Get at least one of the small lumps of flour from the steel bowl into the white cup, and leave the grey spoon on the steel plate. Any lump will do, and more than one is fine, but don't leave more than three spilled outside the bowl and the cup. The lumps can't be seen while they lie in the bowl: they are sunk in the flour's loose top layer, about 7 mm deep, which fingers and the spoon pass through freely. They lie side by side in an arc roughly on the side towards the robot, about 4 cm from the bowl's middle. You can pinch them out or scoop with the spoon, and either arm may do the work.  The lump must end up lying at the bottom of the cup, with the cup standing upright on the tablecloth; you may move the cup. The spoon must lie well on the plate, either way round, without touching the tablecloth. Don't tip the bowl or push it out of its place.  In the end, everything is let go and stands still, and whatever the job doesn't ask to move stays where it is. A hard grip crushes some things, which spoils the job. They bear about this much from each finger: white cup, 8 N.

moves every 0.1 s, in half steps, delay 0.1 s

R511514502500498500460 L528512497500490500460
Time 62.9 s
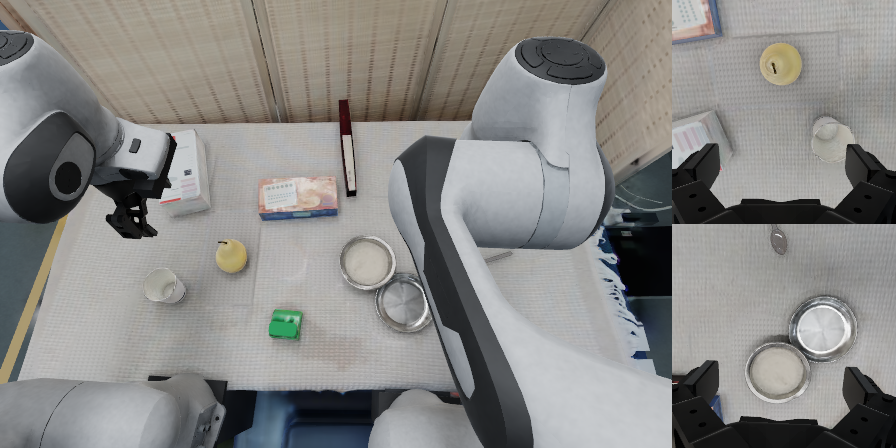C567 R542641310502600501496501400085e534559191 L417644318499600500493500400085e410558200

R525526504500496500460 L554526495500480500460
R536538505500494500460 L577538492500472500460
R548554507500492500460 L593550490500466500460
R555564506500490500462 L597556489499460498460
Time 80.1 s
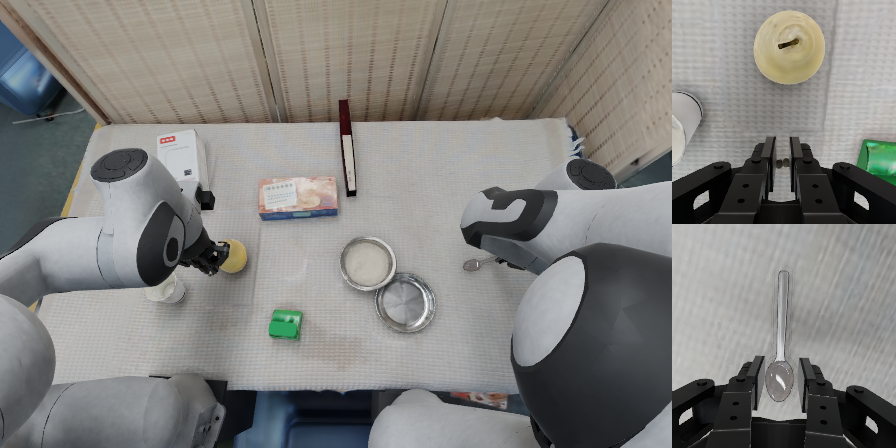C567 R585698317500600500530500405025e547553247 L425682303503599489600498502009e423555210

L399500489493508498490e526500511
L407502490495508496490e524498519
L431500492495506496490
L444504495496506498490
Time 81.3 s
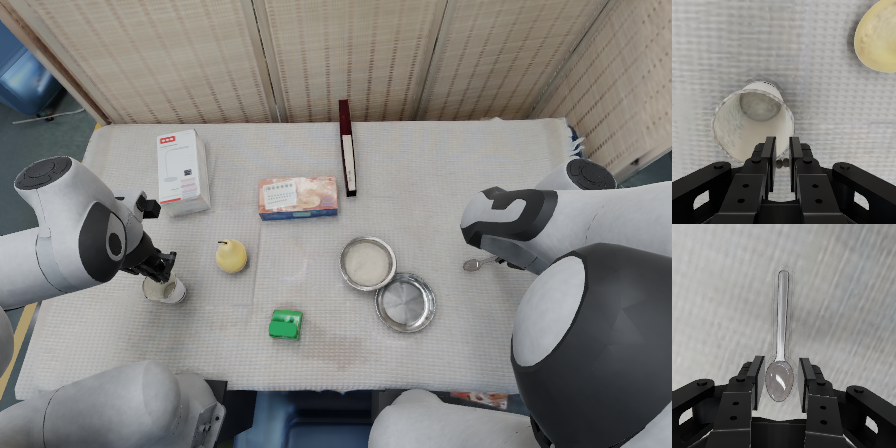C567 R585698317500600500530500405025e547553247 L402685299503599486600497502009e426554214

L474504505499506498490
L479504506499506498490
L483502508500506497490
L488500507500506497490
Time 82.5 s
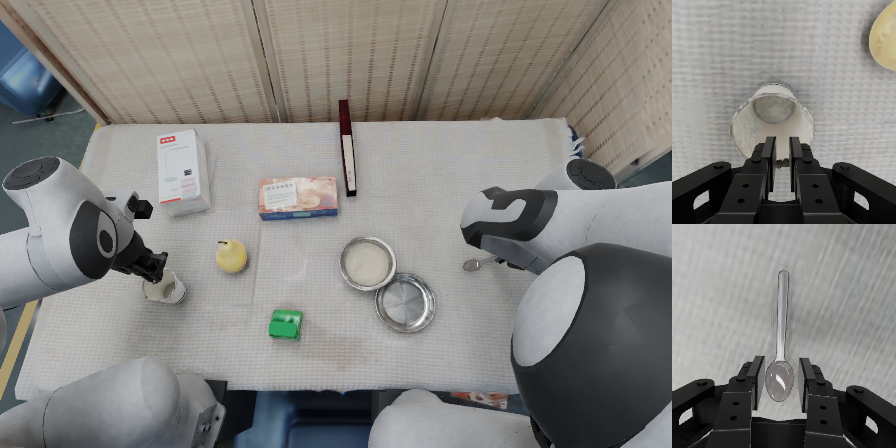C567 R585698317500600500530500405025e547553247 L398686300504599486600496500009e425553218

hold
hold
hold
hold
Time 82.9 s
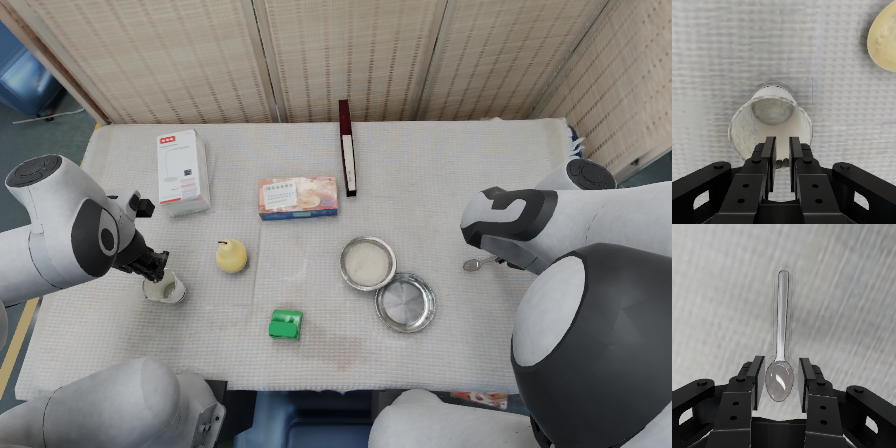C567 R585698317500600500530500405025e547553247 L398686300504599485600496499009e425553219

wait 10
L493518498
L486534495
L484542495
L485550496
L490552497
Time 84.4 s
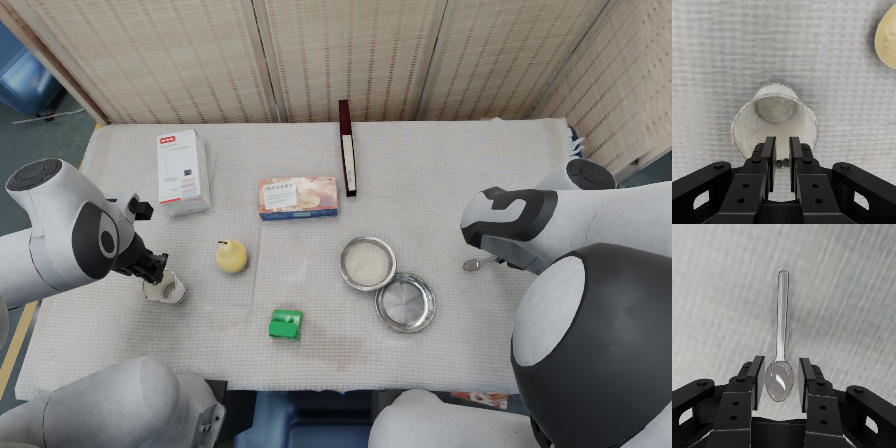C567 R585698317500600500530500405025e547553247 L397689299504599485600496501009e424552221

L492548499
L496538501
L496532501
L496530501
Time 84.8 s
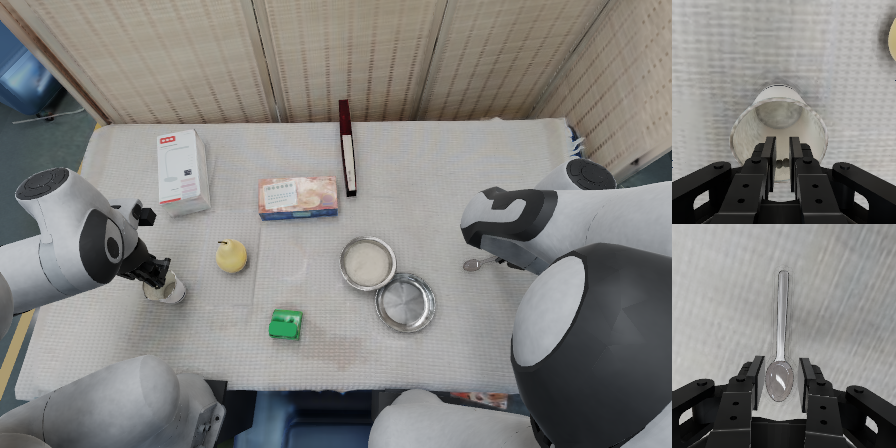C567 R585698317500600500530500405025e547553247 L397693298504599484600496501009e423551226

L496530501
L496526501
L497528500
L496530498
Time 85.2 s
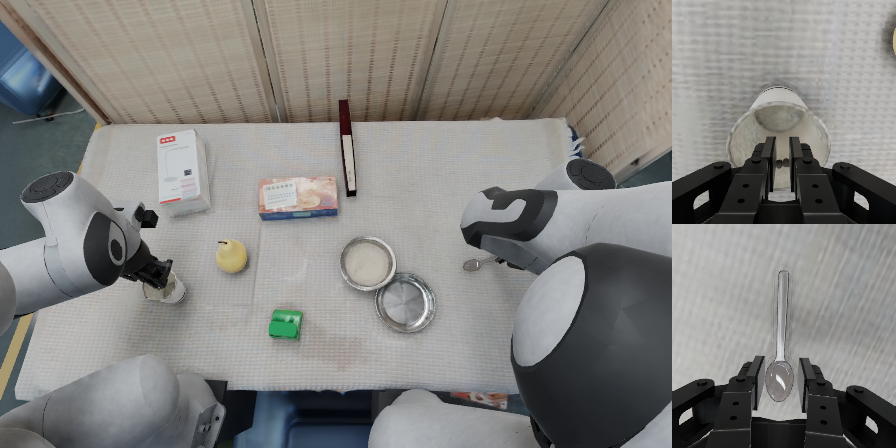C567 R585698317500600500530500405025e547553247 L397695298504599484600496501009e421551229

L496526498
L496522498
L496516501
L497514502
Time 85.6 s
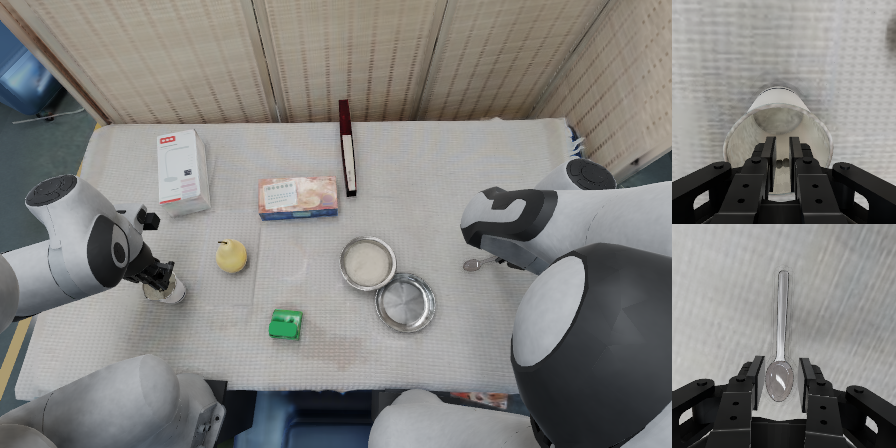C567 R585698317500600500530500405025e547553247 L397697298504599484600496501009e420550231

L495512504
L496510501
L497508500
L499504498
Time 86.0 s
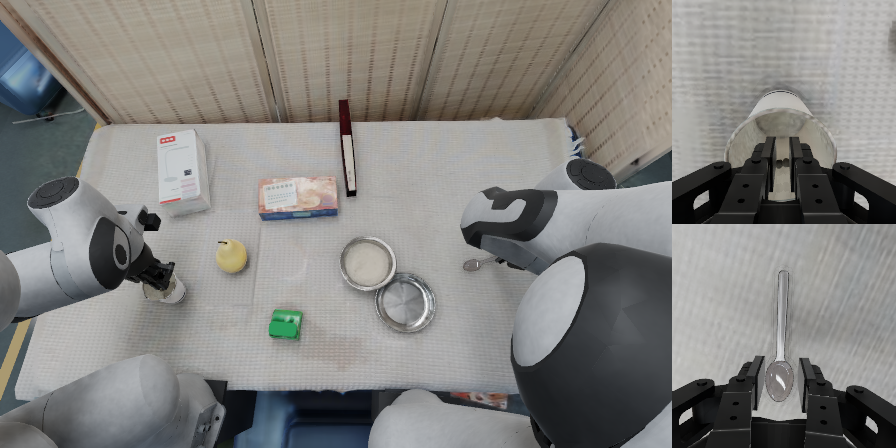C567 R585698317500600500530500405025e547553247 L396698298503599485600497500009e420550232

hold
hold
hold
hold
L500498500502502499514
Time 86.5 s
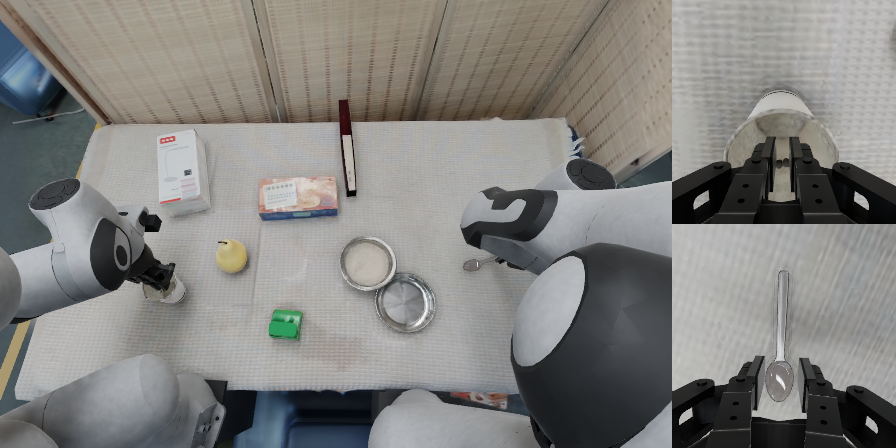C567 R585698317500600500530500405025e547553247 L396699298503599485600496500009e419550233

L500498500502500499505
L500498500502500499505
hold
hold
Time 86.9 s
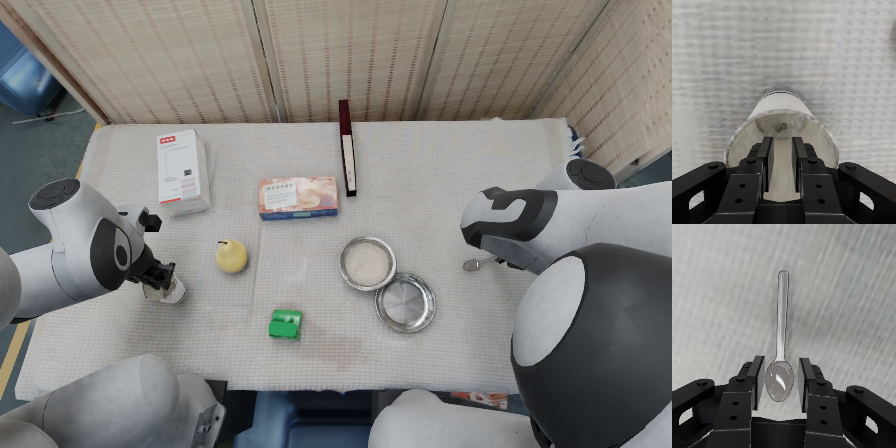C567 R585698317500600500530500405025e547553247 L396698298503599485600496499014e419550233

hold
hold
hold
hold
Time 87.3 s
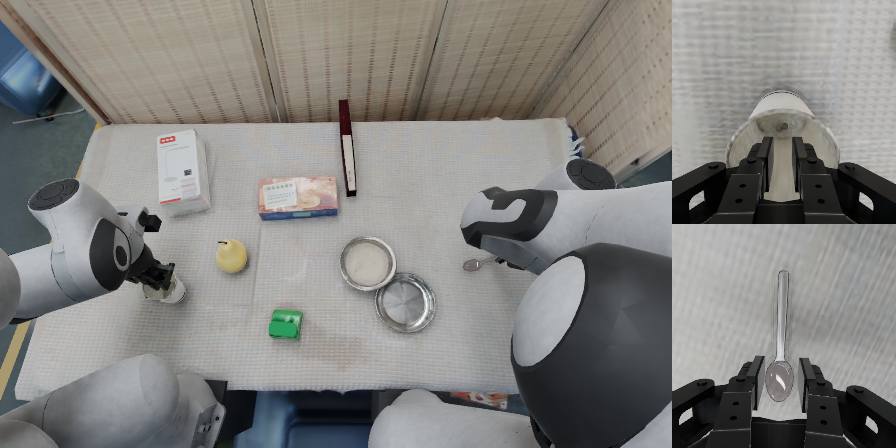C567 R585698317500600500530500405025e547553247 L396698298504599485600496499014e419550233

hold
hold
L502478503
L500458507
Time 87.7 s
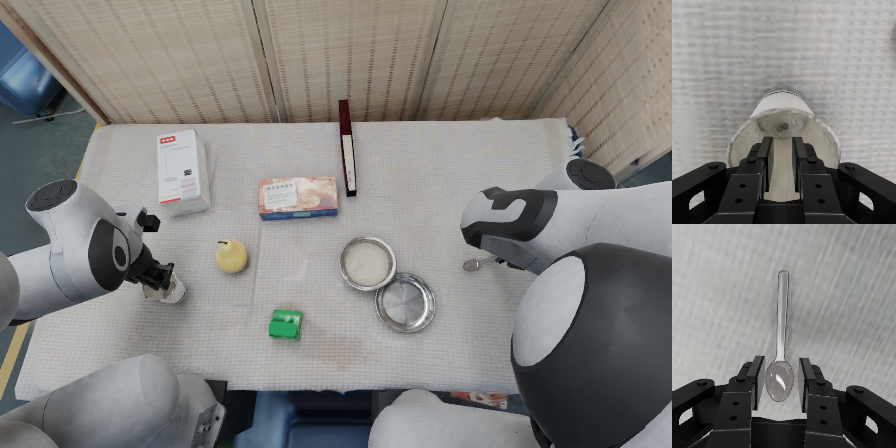C567 R585698317500600500530500405025e547553247 L396698298504599486600496499014e420550231

L500424507
L503396508
L505372506498500501540
L507356502500500500540
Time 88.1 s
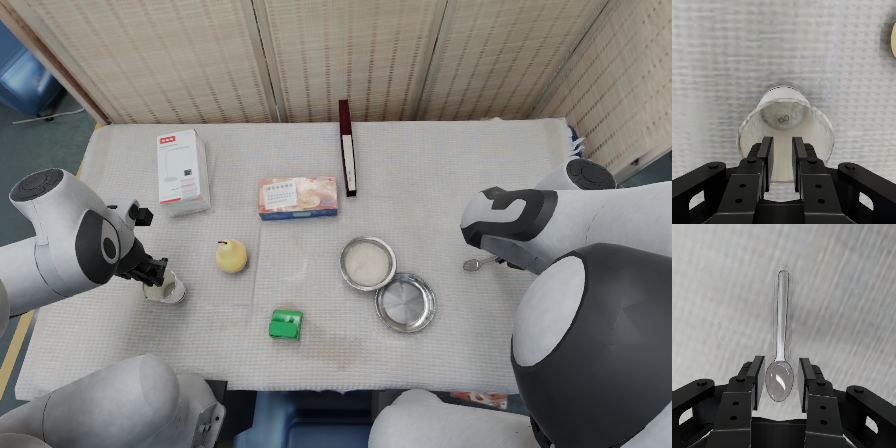C567 R585698317500600500530500405025e547553247 L395690299504599485600496500015e424552223

L506390498501500502540
L504430495501500502540
L504468492498500501540
L506490491494500499540
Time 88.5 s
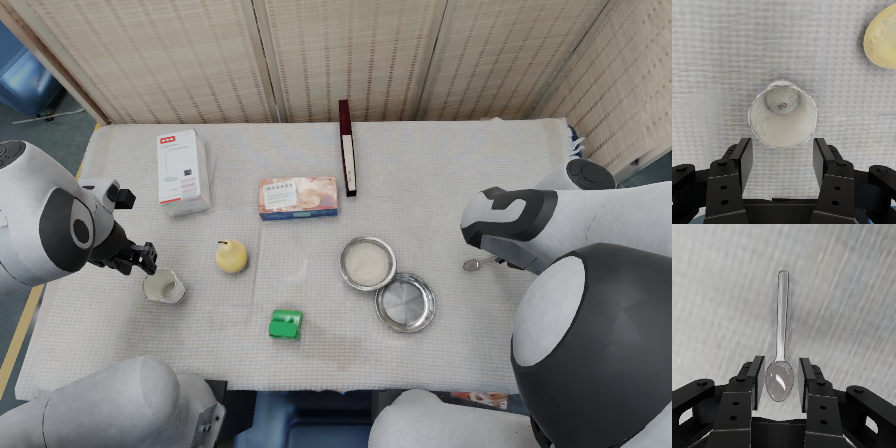C567 R585698317500600500530500405025e547553247 L395675300503599488600497500046e430557208

L506500491493500498534
L504502492493500498526
L504500495494500499518
L502500499496500501509
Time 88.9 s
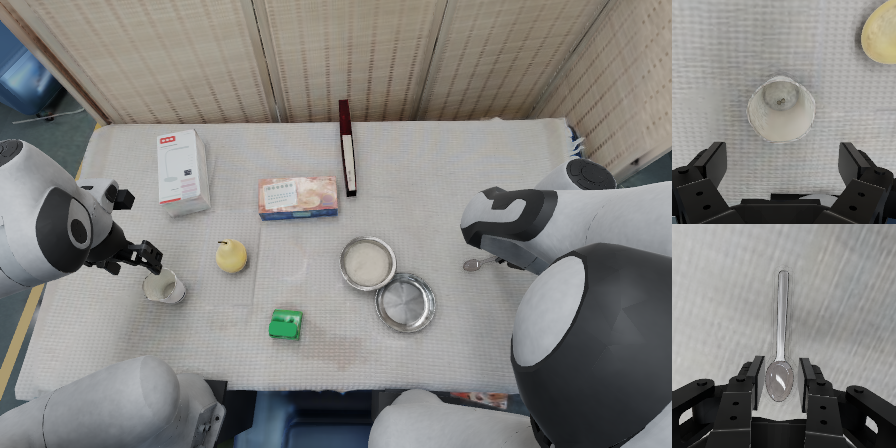C567 R585698317500600500530500405025e547553247 L396674299504599487600496500080e431557207

hold
L498498504
L498498504
L496496505
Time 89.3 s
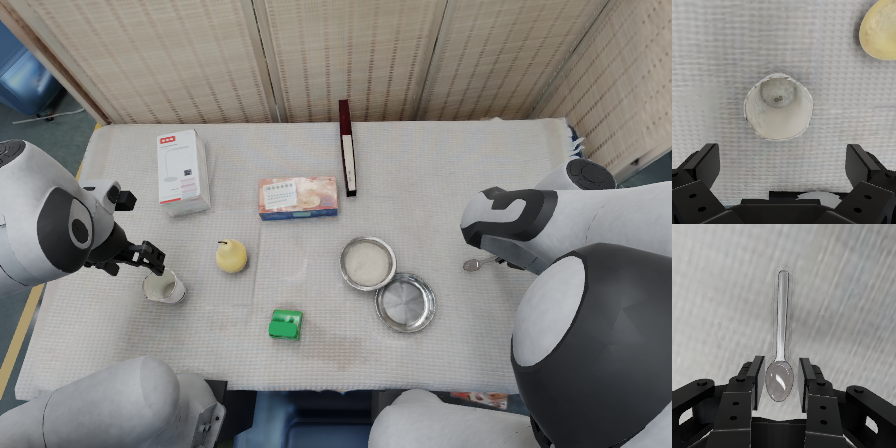C567 R585698317500600500530500405025e547553247 L396674299504599486600496499085e430557207

L497498502
L496498501
hold
hold
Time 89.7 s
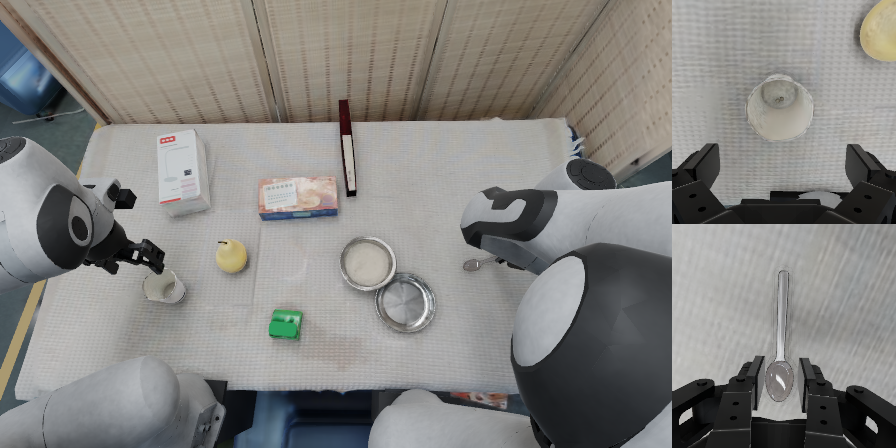C567 R585698317500600500530500405025e547553247 L396674299504599485600496499085e430557208

hold
hold
R507524502
R511544504
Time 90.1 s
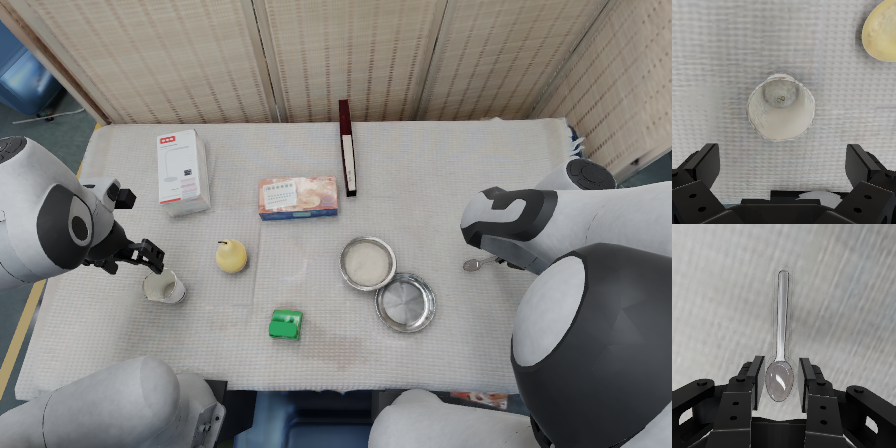C567 R585698317500600500530500405025e547553247 L396674299503599485600497500085e430557208

R513558508
R516566511
R516564511502496499500
R514556509
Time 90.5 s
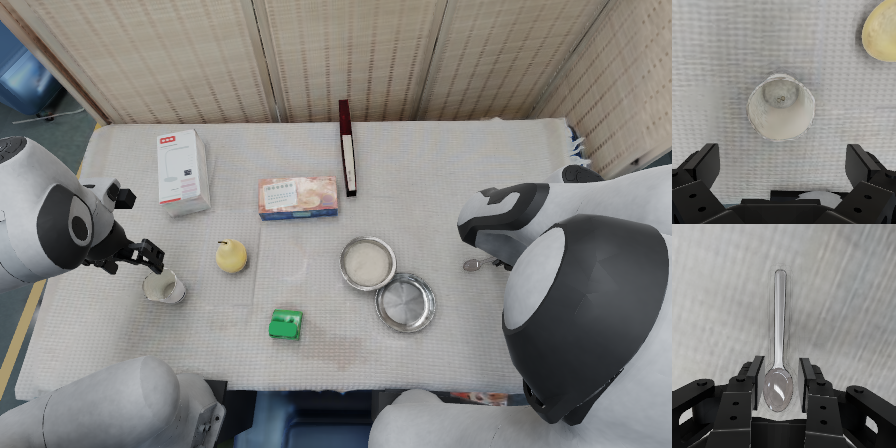C567 R586704317499600499529500404025e547555253 L396674299503599485600497500085e430557208

R512540509
R512532509
R512526509
R510526507
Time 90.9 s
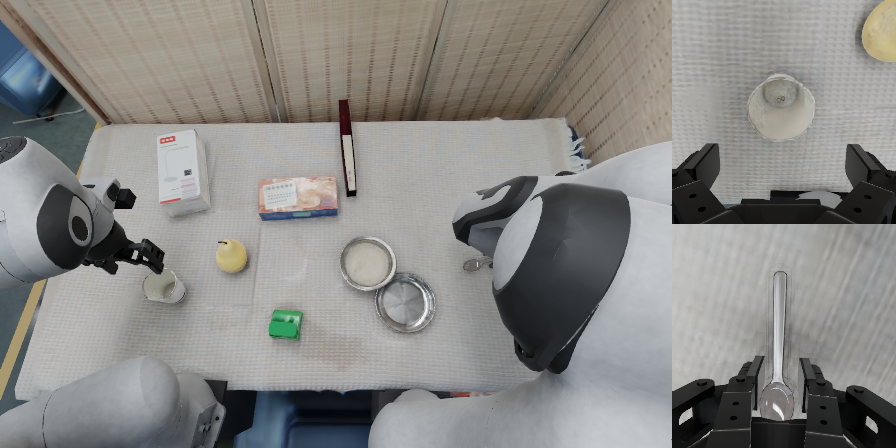C567 R586710317499600499529499404025e548557260 L396674299503599485600497500085e430557208

R510524507
R509524506
R509526506
R509520506
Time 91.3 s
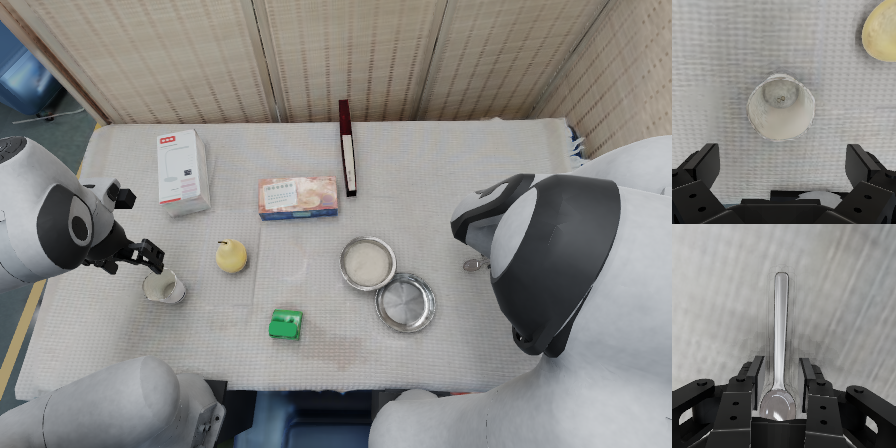C567 R586712317499600499530499404025e549558262 L396674299503599485600497500085e430557208

R511516504
R511510504
R511508504
R509506506
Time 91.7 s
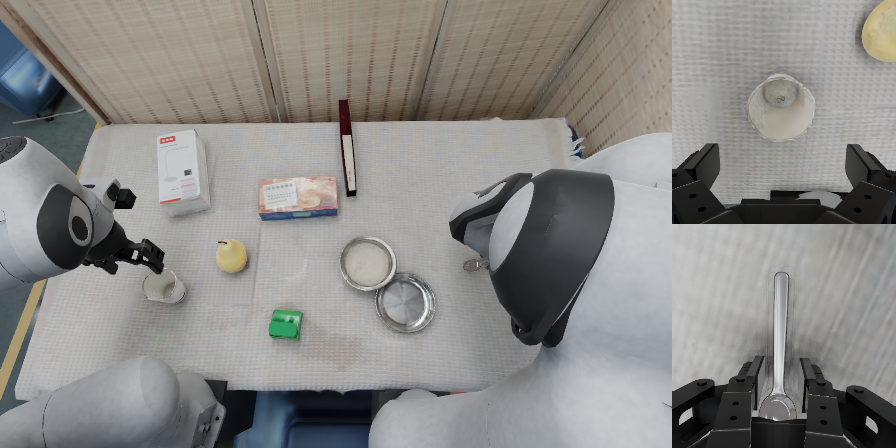C567 R586713317499600498530499404025e549559264 L396674299503599485600497500085e430557208

R509506506
R508506504
R506506501
R503504500
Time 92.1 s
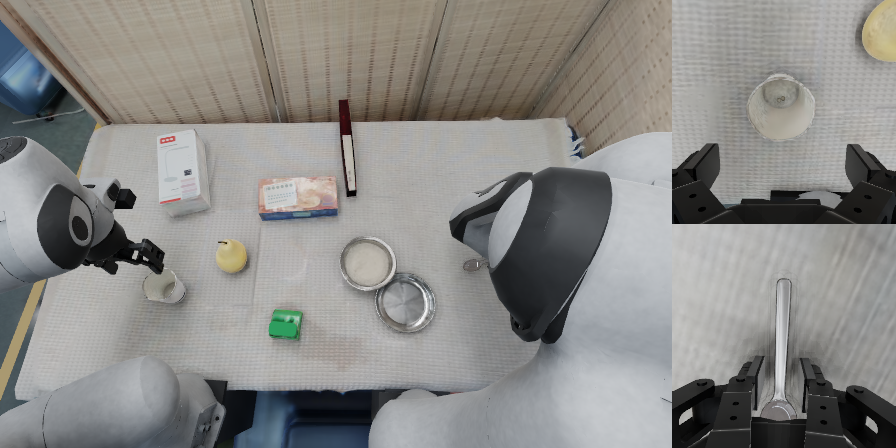C567 R587714318500600500531500405025e549559264 L396674299503599485600497500085e430557208

hold
hold
hold
R500500500500498500475
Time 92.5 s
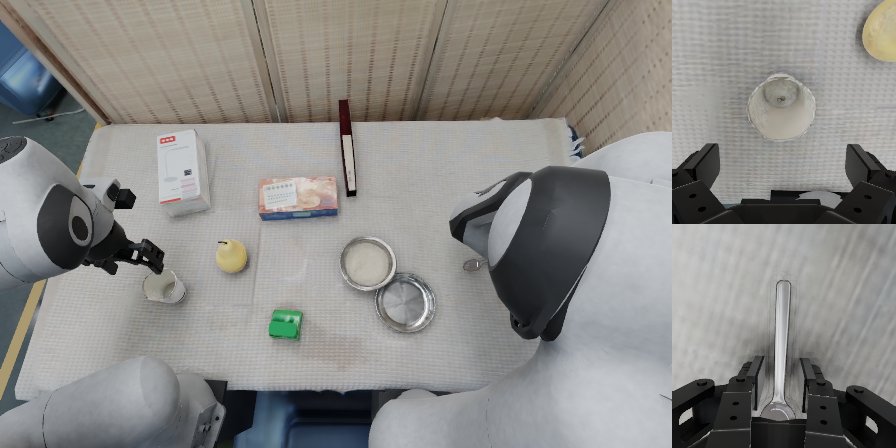C567 R587714318500600500531500405025e549560265 L396674299503599485600497500085e430557208

R500500500500498500475
R500502503499498498478
R497500502499500498488
R497500502499500498493
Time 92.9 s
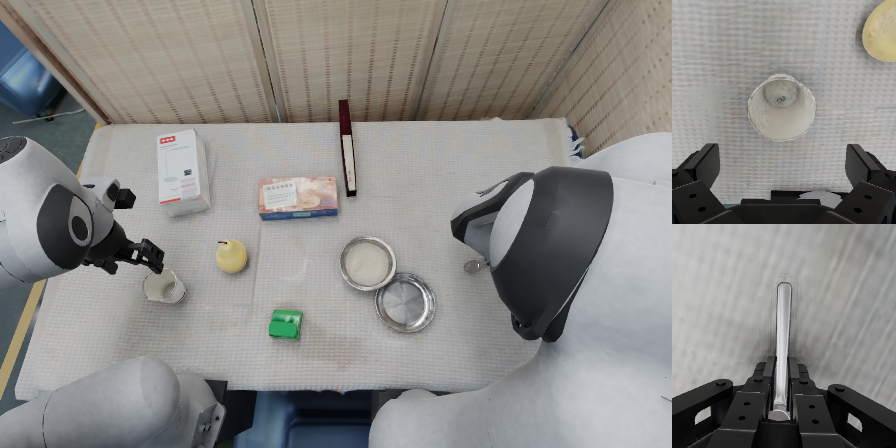C567 R588714317500600500531501405008e549560264 L396674299503599485600497500085e430557208

R496500501499500498493
R496500501499500498493
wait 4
R497488500
R499476498
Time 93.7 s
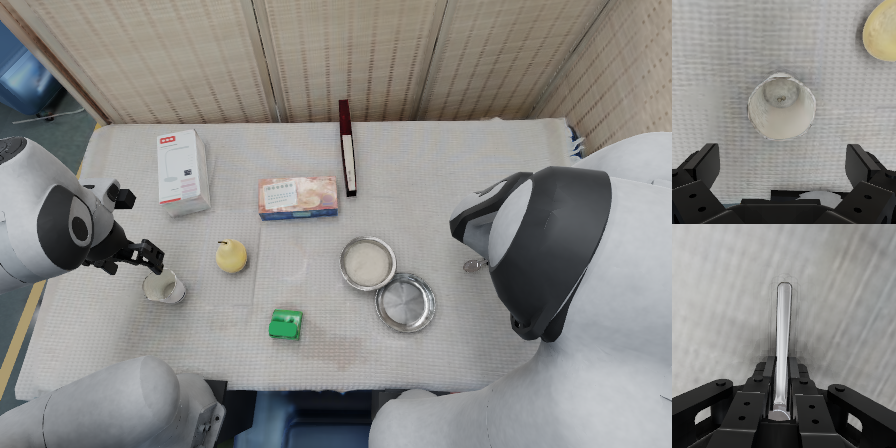C567 R587714318500600500532500405008e549559264 L396674299503599485600497500085e430557208

R496452495
R492430493
R463406478498506504493
R434392462497508502493
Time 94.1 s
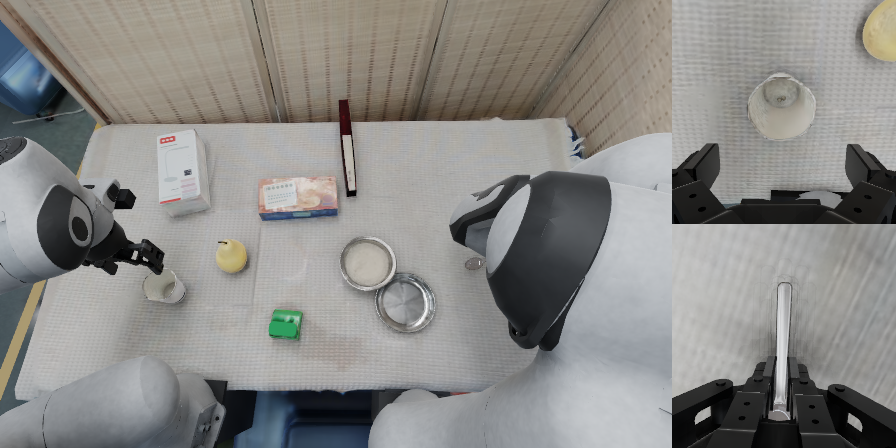C567 R588710319503600499532498405008e548558261 L396674299503599485600497500085e430557208

R408410444495510504493
R394434435494512502493
R390458427494512502493
R417474440496510501493
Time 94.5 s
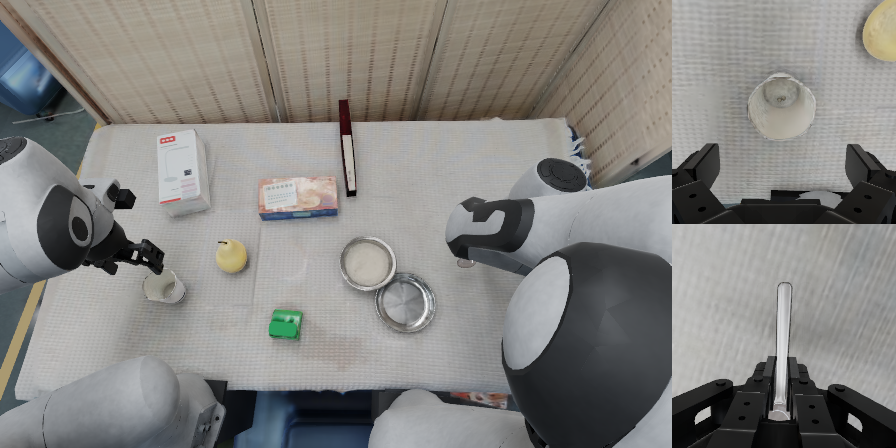C567 R578700315504600496529495404008e545553247 L396674299503599485600497500085e430557208

R418484441494510499493
R420488443492512499493
R412492439490514497493
R427490450492512499493
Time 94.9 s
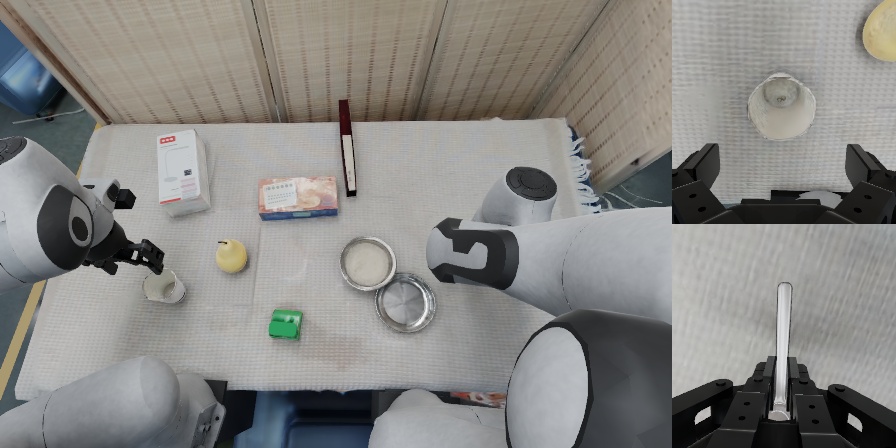C567 R566699309505600493525492403008e544551239 L396674299503599485600497500085e430557208

R426490448493510498493
R426490445492510496493
R421492442492512496493
R430490447492510496493
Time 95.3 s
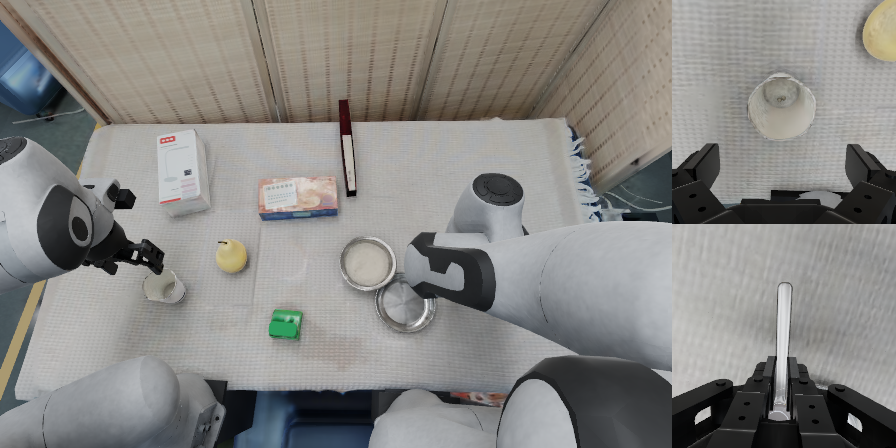C567 R556700304506599489520488403008e542550235 L396674299503599485600497500085e430557208

R438490451493508498493
R449490456496506498493
R454490459496506498493
R458490461497506500493
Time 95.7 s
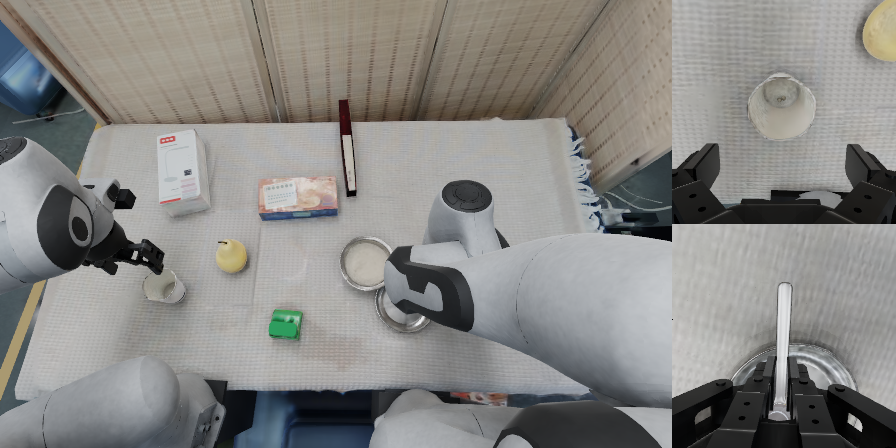C567 R547700299508599487518485403008e540550232 L396674299503599485600497500085e430557208

R464490465496506501493
R469490468496506501493
R474490469497506500493
R476490471497506500493
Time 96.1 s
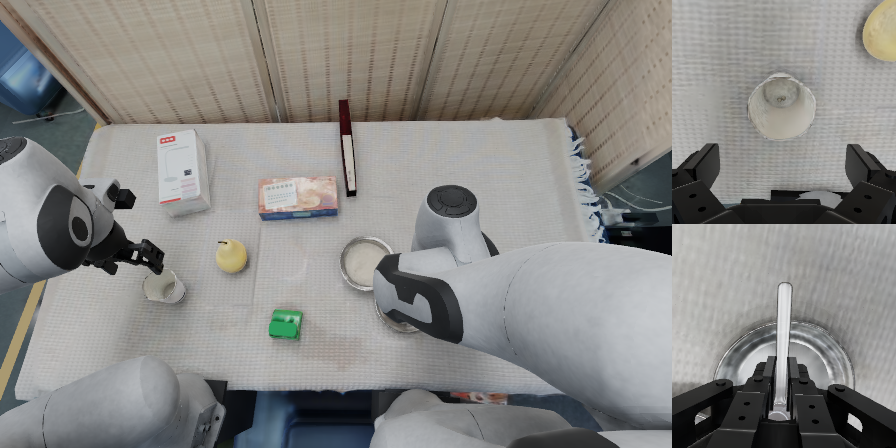C567 R542701297508599486517484403008e539550230 L396674299503599485600497500085e430557208

R476490471498506501493
R476490471
R481490474
R488490477
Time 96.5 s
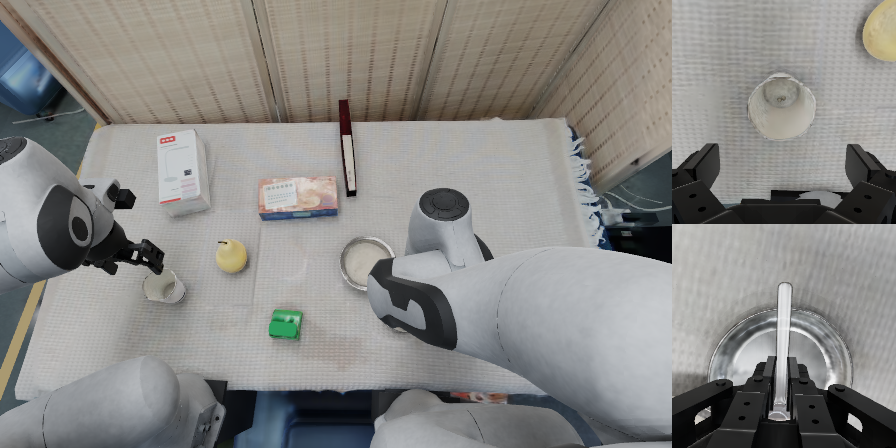C567 R540701295508599485516484403008e539550229 L396674299503599485600497500085e430557208

R492490479
R493490480
R494490482
R494490482
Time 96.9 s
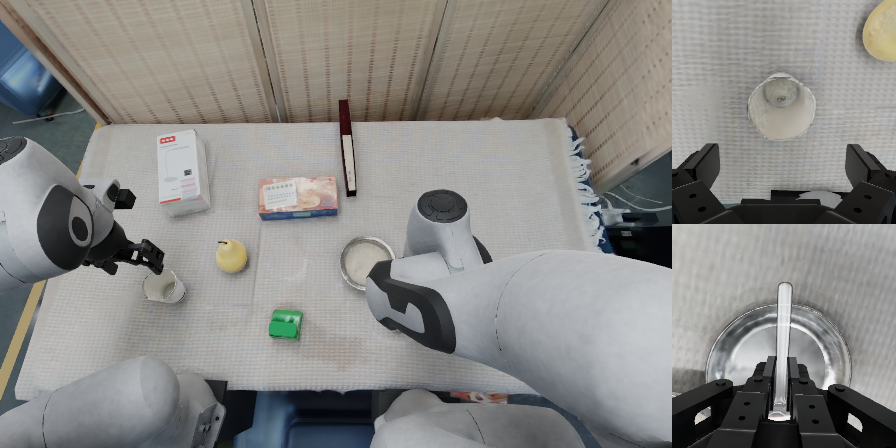C567 R539701295508599485516484402008e539550228 L396674299503599485600497500085e430557208

R495490484
R496492488
R498494494
hold
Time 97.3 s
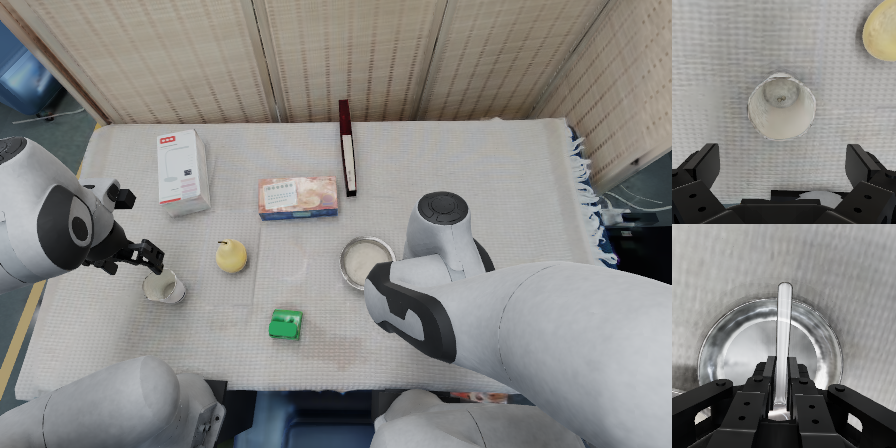C567 R538700293507599485514484402008e539550225 L396674299503599485600497500085e430557208

hold
hold
R501504502
R501504502
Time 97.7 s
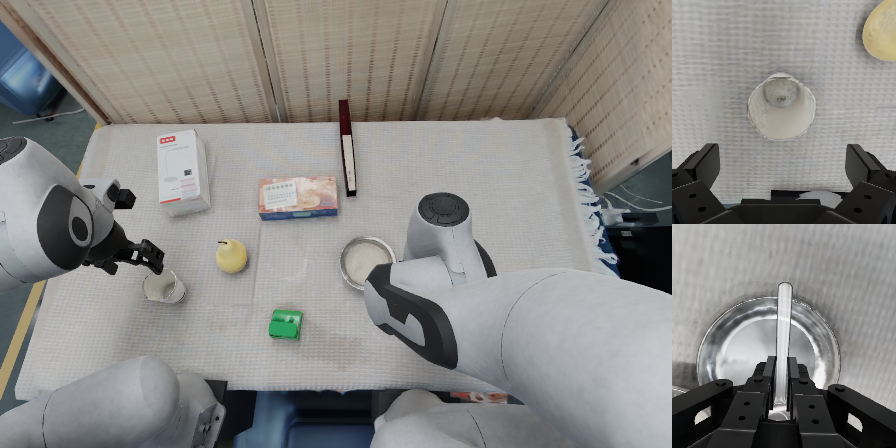C567 R538699292507599485514484402008e539550224 L396674299503599485600497500085e430557208

R501504502
R501504502
R501504502
R501504502
R501504502
R501502504
R501502504
R500500507
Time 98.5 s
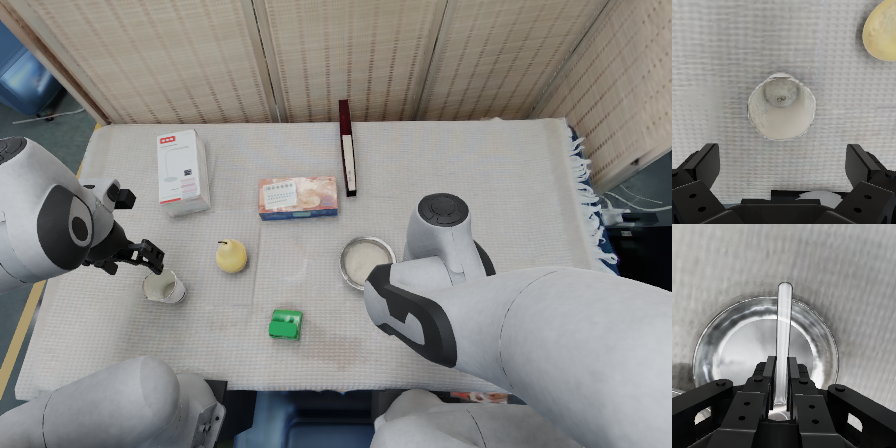C567 R538700292507598484514483402008e539550225 L396674299503599485600497500085e430557208

R500500507
R500498507
R501500504
hold
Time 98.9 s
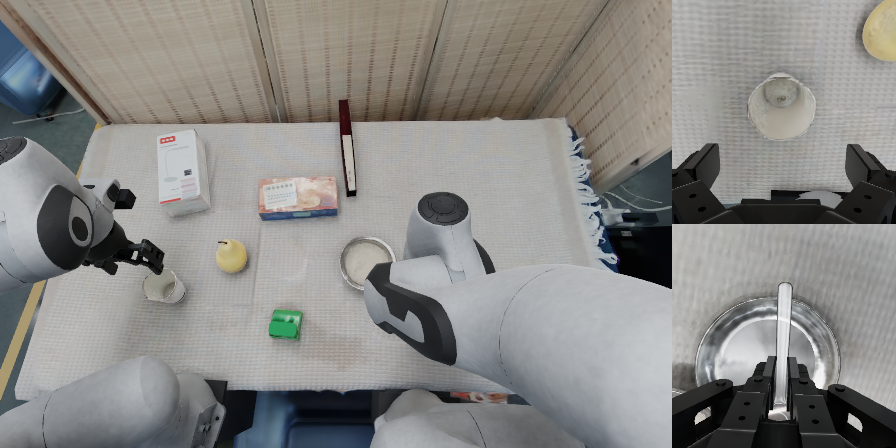C567 R538699292507598484514483402008e539550225 L396674299503599485600497500085e430557208

hold
hold
R493516498
R488530497
R485536494
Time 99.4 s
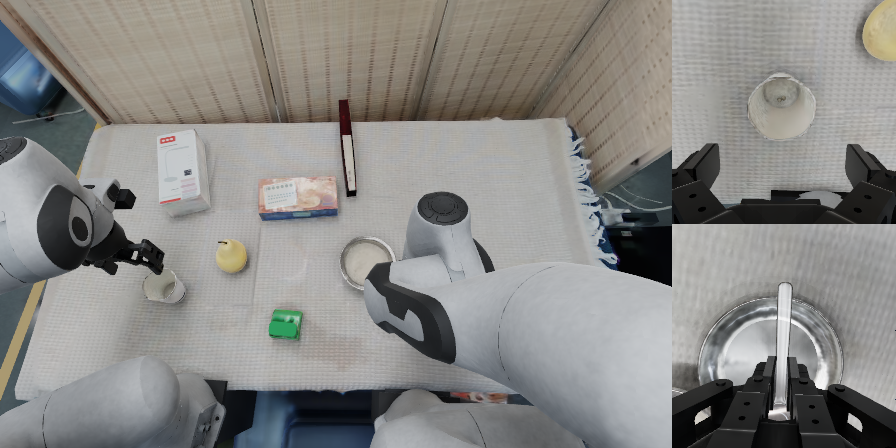C567 R538700293507599485514484402008e539550226 L396674299503599485600497500085e430557208

R486540491
R490538490
R491534492
R494524495
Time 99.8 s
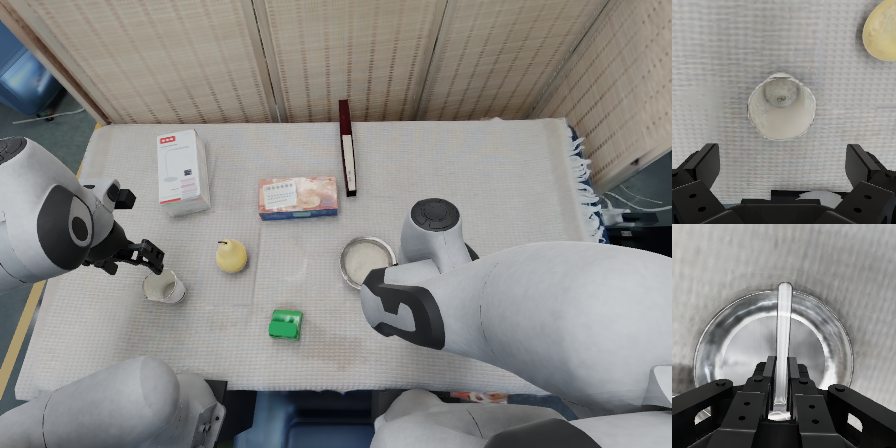C567 R536705293507599485514484402008e538550233 L396674299503599485600497500085e430557208

R496520495
R498518497
R497516500
R499516498
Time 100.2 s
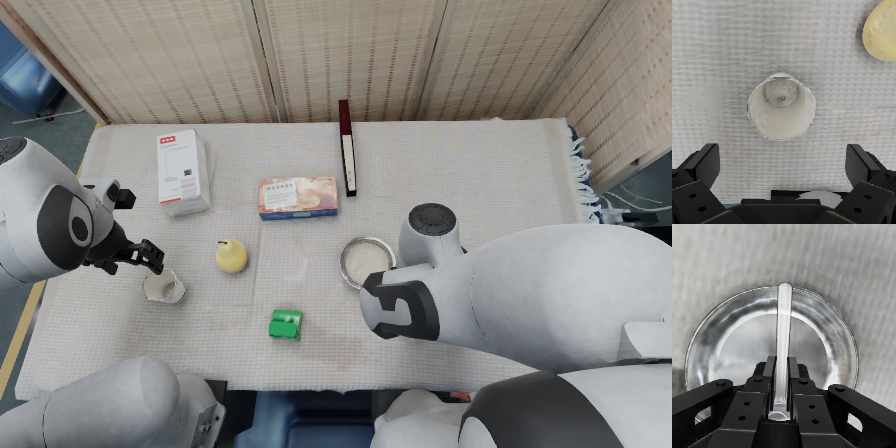C567 R536708292507599485514484402008e537551238 L396674299503599485600497500085e430557208

R500516500
R500512500
R501508502
R501504502
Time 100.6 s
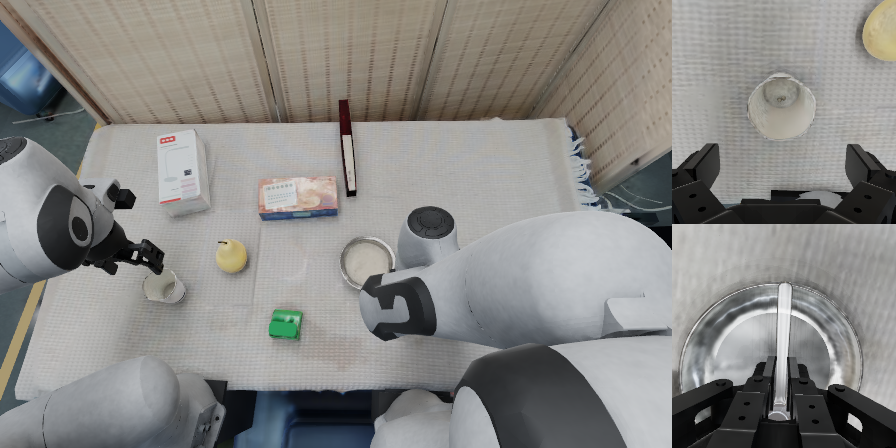C567 R535710292506599484514484402008e537551241 L396674299503599485600497500085e430557208

hold
hold
hold
hold
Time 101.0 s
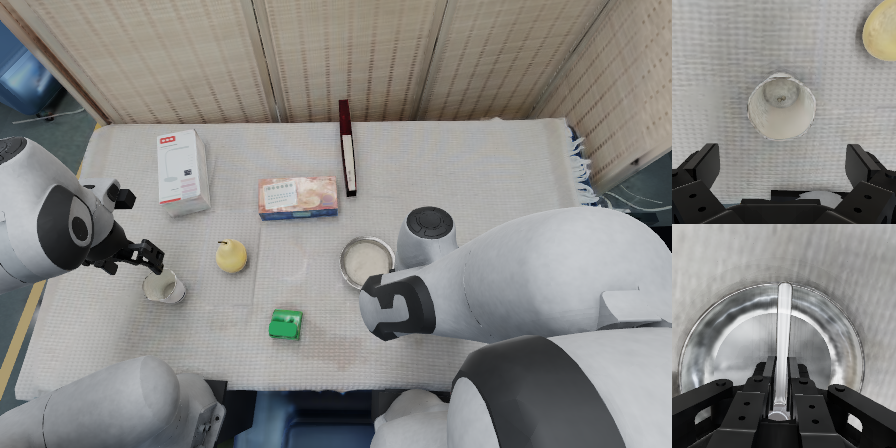C567 R535711292507599484514484402008e537551242 L396674299503599485600497500085e430557208

hold
hold
hold
R501500502500500500518
